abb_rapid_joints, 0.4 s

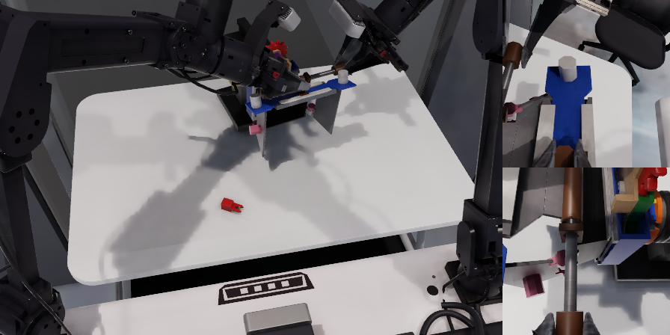R joints -2 116 99 -77 -41 -109, 378 -209 161, -6 66 -75, 97 20 10, 16. L joints -40 105 78 -11 38 9, 307 -108 199, 1 -87 -49, -93 -19 32, 15. Camera -271 78 698, 64 -12 -76, -19 -98 0
T_ROB_R: MoveAbsJ [-2.0,115.8,98.9,-77.2,-41.5,-109.4], vmax, fine, tool0;
T_ROB_R: g_MoveTo 15.9;
T_ROB_L: MoveAbsJ [-40.3,105.4,77.6,-10.6,37.6,9.4], vmax, fine, tool0;
T_ROB_L: g_MoveTo 14.9;

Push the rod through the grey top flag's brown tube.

T_ROB_R: MoveAbsJ [0.0,115.5,98.7,-76.6,-41.5,-107.0], vmax, fine, tool0;
T_ROB_R: g_MoveTo 0.0;
T_ROB_L: g_MoveTo 0.0;
